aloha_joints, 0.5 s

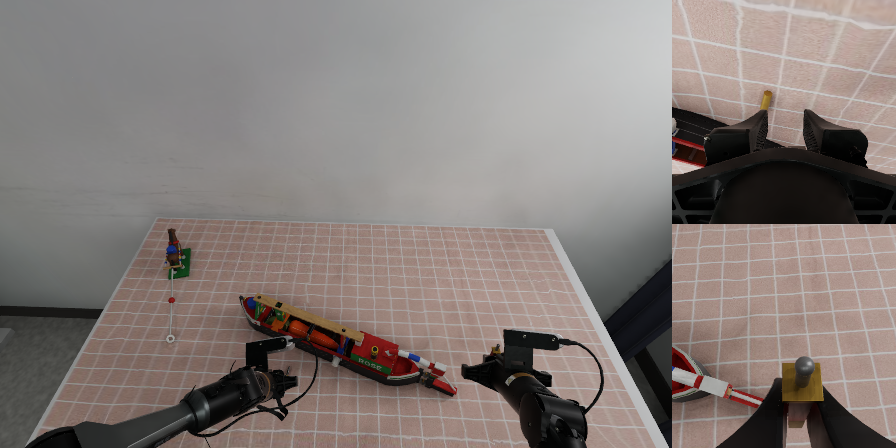R joints -9 52 -43 4 42 -7, 262 -324 214, 66 -5 -75, -7 -100 1, 9. L joints -41 88 -45 23 35 -69, 260 125 65, 37 -2 -93, -14 99 -8, 34. Camera -43 -37 890, 70 2 -71, 3 -100 0
[-0.723, 1.544, -0.779, 0.394, 0.602, -1.206, 0.34, -0.151, 0.912, -0.748, 0.065, 0.729, -0.118, 0.09]

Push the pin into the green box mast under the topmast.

[-0.814, 1.577, -0.692, 0.770, 0.448, -1.350, 0.35, -0.185, 0.881, -0.724, 0.009, 0.719, -0.027, 0.00]
